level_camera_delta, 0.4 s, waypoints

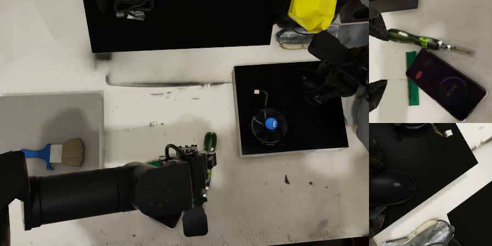R 322 1047 305, -26 95 15, 50 0 87, 61. L 7 1018 115, -1 97 26, -99 2 -10, 66. Camera 1117, 0 98 19, 100 0 0

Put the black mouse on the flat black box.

R500501500500500500459 L552509496504527502499
